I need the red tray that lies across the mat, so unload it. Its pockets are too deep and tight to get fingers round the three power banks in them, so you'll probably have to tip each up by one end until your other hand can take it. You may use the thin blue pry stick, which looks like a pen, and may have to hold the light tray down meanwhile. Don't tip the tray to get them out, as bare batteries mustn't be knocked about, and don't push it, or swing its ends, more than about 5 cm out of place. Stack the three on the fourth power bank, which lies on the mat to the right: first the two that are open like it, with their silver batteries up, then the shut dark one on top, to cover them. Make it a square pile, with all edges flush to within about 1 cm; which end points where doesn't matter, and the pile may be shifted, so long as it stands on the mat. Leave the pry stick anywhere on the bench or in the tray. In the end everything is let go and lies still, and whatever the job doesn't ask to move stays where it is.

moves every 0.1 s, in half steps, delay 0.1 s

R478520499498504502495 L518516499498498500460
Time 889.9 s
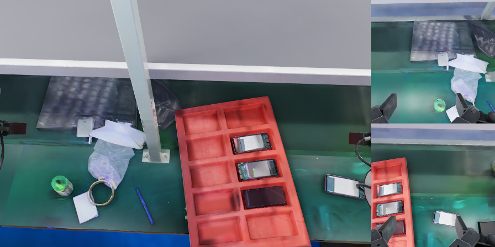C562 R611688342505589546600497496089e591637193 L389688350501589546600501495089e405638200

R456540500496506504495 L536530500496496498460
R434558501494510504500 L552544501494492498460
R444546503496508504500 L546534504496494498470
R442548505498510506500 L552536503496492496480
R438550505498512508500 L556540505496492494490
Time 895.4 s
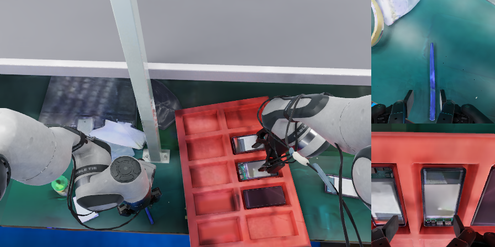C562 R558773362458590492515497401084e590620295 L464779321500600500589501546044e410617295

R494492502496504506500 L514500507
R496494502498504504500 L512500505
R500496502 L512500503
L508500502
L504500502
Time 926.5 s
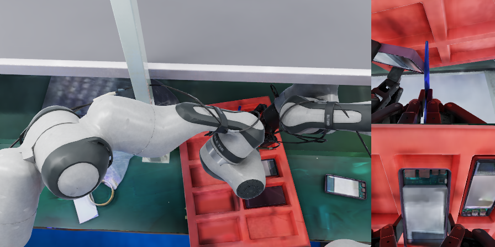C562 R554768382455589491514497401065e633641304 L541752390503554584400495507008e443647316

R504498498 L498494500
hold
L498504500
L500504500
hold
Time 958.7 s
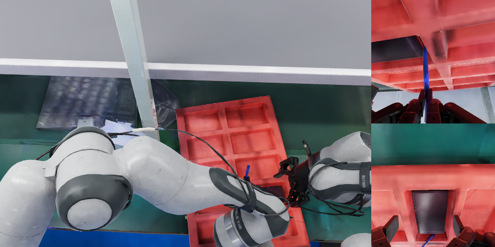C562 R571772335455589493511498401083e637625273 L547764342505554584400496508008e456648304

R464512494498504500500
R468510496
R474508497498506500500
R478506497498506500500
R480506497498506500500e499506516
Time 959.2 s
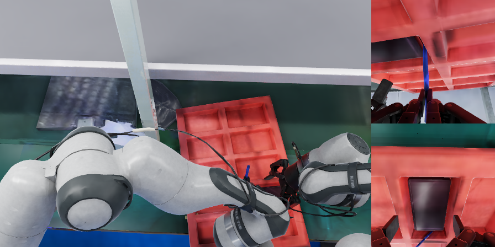C562 R565774334455589492514498401083e636626278 L547764342505554584400495508008e456648304

R480506499498508500500e499506516
R478504499498506500500
R482502501498506502500
R488502503500506502500
R492500504500506500500
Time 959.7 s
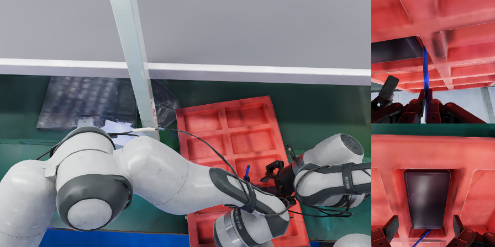C562 R562775333455589491514497401083e635627281 L547764342505554584400495509008e456648304

R494500504500506500500
R496500504500506500500
R496498504500506500500
R496500504
hold
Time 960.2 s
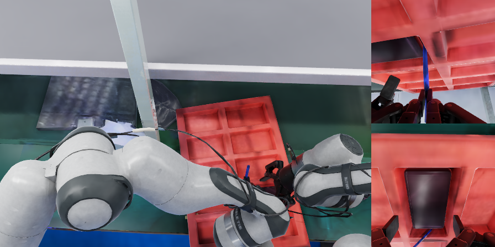C562 R562775333455589491513497401083e635627281 L547764342505553584400495509008e456648304

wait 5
L498502500
L498504502
R500502498 L500506504
R500502498 L500508506502500500492
R500504498 L500510506
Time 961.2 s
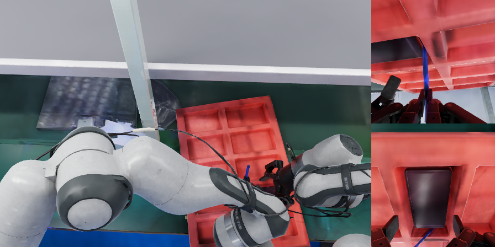C562 R561775333455589492511497401083e635627282 L547764342505553584400495508008e456648304

L500512508
R500508500 L500508508
R500510502 L498504508
R500514502 L498502508502498496492
R500516502 L498502508502496492492
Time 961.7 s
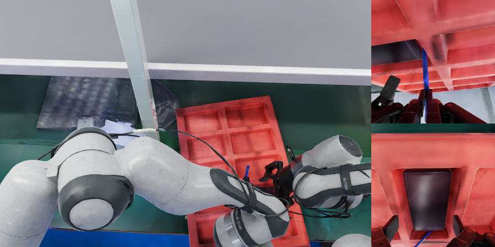C562 R561776333455589492511496401083e635627283 L547765343504553584401495509008e456649304

R500514504 L498502510501492486492
R500512506 L498502510501488478492
R500500500 L500500500500500500492
L500500500500500500492
R500490500
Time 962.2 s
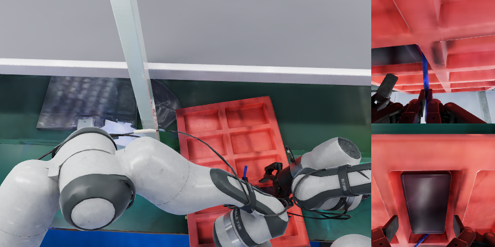C562 R561777333455589492511497401083e635628285 L546767343504554584400498506008e456650304

R500490500
R500490500e501494488
R500488500 L504492502502504502492
R502488502 L506486506504506504492
R502494500 L506486506504504500492
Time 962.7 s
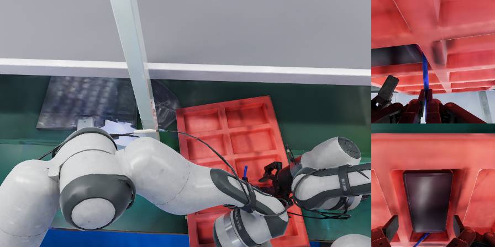C562 R561777333455589493511497401083e635628284 L546767343504554584400497506008e457650304

R504500498 L506486508502500496492
R504506498 L506486508501496488492
R504508498 L506486510501492482492
R502508498 L506488510501486472492
R500504500 L506488510500482466492
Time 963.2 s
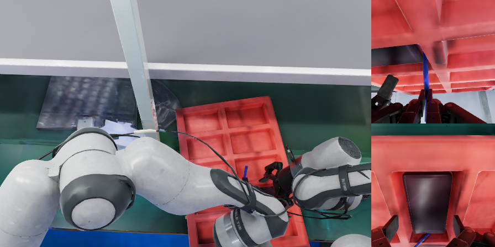C562 R561777333455589492511497401083e635628284 L546767343504553584400499505008e457650304

L508490510500482464492
L510492509500482464492
L514492509500484466492
L516492509500486468492
L518490507499492474492
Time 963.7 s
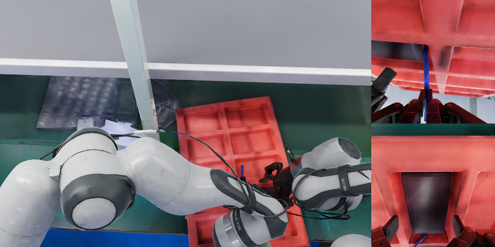C562 R562777333455589492511497401083e635628285 L544767343502552585401513495008e457650305

L520488507499496480492
L522488507499498484492
L522488507499500486492
L522488507499500486492
L522488507499502488492
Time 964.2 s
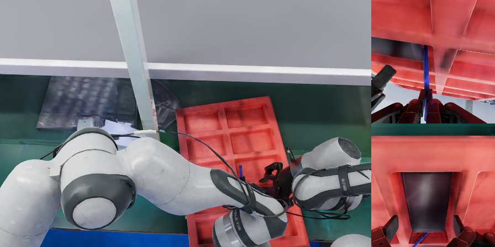C562 R562777333455589492511497401083e635628285 L544767343502552585402518491008e457650305

L520488505500502490492
L520488505500502492492
L520486505502502492492
L520486505502504494492
L522486505502504494492
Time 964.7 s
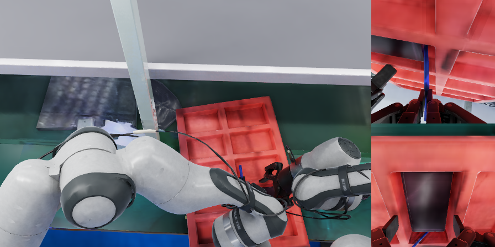C562 R562777333455589492511497401083e635628285 L544768344503553585402520491008e456650305

L520486505502504494492
L520486505502504494492
L520486505502504494492
L520486505502502494492
L520486505502500490492
L520488505501498486492
L520486505501498486492
L522486505501500488492
L524484505502500490492
L524484503502502492492
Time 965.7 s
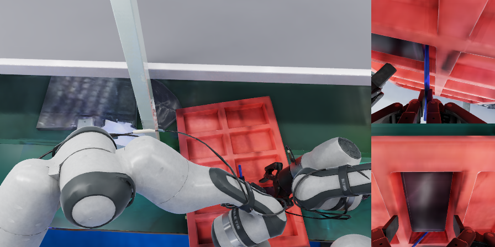C562 R562777333455589492511497401083e635628285 L544768344502553585403523489008e456650305

L524480503502504494492
L524476503502504496492
L524466503502506500492
L522456505502508502492
L524444505502510504492
L524430505502510506492
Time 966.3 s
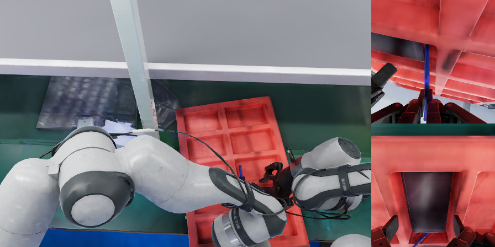C562 R562777333455589492511497401083e635628285 L544767343503553584403522489008e456650306

L524422505504510506492
L524416505504510506492
L524422505504508504492
L522430505504506500492
L518446503
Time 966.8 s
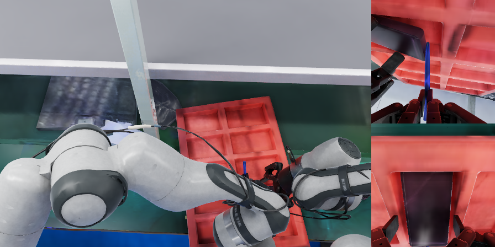C562 R562777333455589492511497401083e635628285 L546760344503553585402518493008e454647305

L516458503502502496492
R500500500 L514470503
R502496498 L512476503500500496491
R502494498498500500493 L512480503500500494491
R504490496498500500493 L510480504500498494492
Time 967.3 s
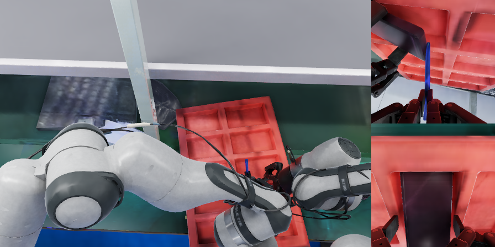C562 R562777333455589492511497401083e635628285 L547756344504552585402518493008e453645304

R504488492498500500479e511498477 L510482504500498494491
R505488486496500500485e513496475 L512482501500498494492
R505488486496500500470 L506484500500504504492
R505490488496500500479 L508488492500508510492
R499490486496498500479 L504488490501516524492
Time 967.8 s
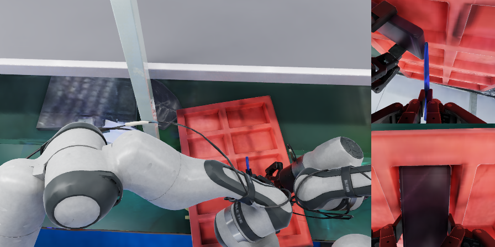C562 R562776333455589493510498401066e636628283 L548755345505552585402521493008e452644304

R495486488496498500479 L500490490502522536492
R493478488 L494494492504522540492
R494470490 L488498493504522542492
R498464490 L482502495504514534492
R502464492 L480506497501510526492
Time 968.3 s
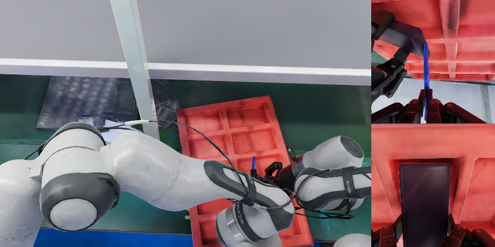C562 R561774333455589493511498401065e636627281 L551752344508552585400506505008e452643303

R504468492 L478508497501504520492
R502470492 L476510497501502516492e503492488
R502472492 L476510497501502516492
R502472492 L476510497501502516492
R500472492 L476510497501500514492
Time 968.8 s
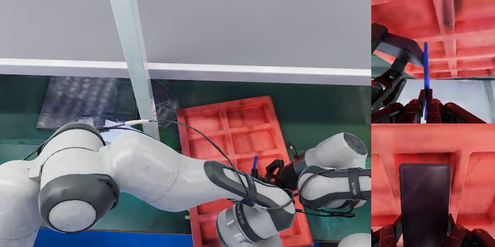C562 R561769333455589493511497401065e637626275 L551751344508552585400501509008e452642302

R502480492 L478508499501500512492
R502486492 L482504501502500508492
R504490492 L486500501
R504490494 L490496500
R504490494 L494496500
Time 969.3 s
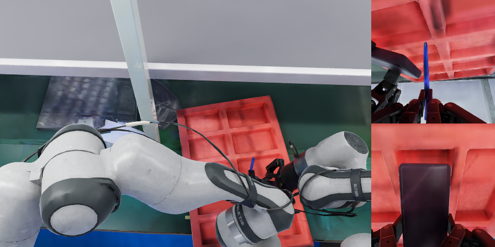C562 R561767332455589493511498401065e637625272 L549753344505553585400496509008e453642301

R502492494 L496496500
R502492496
R502496498
hold
hold
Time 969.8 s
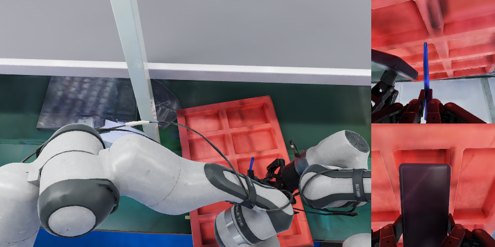C562 R561766332455589492511496401065e637625271 L548752343505552585401495509008e452641301

hold
hold
R520500505 L473504489492498498492
R540500508500502496490 L445508477484496499492
R557500513 L426508470480494497492
R567500519502506494490 L414506470478494495492
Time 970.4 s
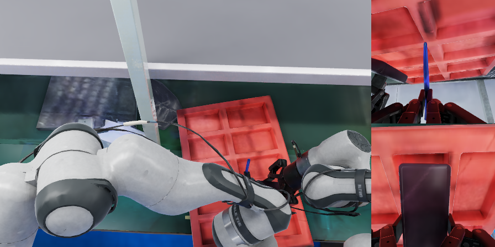C562 R564766332456589491510495401065e638625269 L544753342503555584400494507008e450639301

R573502520504506490490 L406506471478496493492
R571502519504504490490 L409506472478496493492
R573504516503504486490 L405508475478496491492
R579506518501504482490 L403508475478496491492
R579508518501504480490 L407508477478496493492
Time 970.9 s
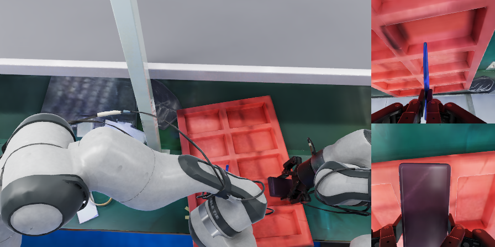C562 R575766334458591495503496400065e638624263 L528756338500565576400495504008e441631300

R581508518501506478490 L405510477478494493492
R583508518501508476490e458474498 L405512479478494493492e440446455
R583508516501508476490e458476500 L409512478480494493492e444450453
R583508516501510476490 L409516480478494491492
R583508518499512476490 L409520484478494491492
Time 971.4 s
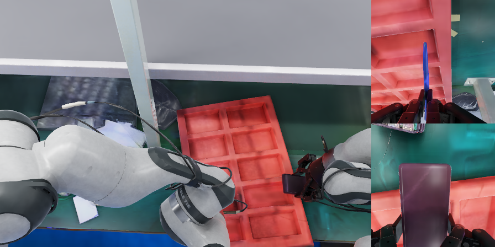C562 R587767337467594498497497400065e634621261 L510760334498575566400497501008e430623295

R581508518499512476490 L413522486476494491492
R583508520501512476490 L415532488474492493492
R587508522501512474490 L419540488470492493492
R583506522503512476490 L429542489470492493492
R587508524503512476490 L441548491466492494492
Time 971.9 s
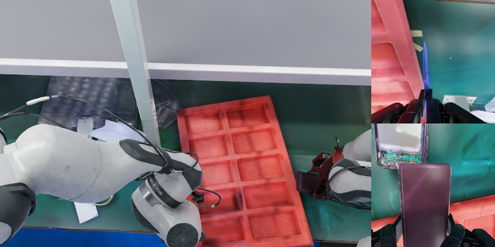C562 R599768338476597499488496401065e629618261 L493766333496585553400499495008e423619292

R585508526503512476490 L456550492466494494492
R581508526505510478490 L470550491468494494492
R563504525505508482490 L485540489474498495492
R555504525505504484490 L499540486476498495492
R549504526505502486490 L507536484478498495492
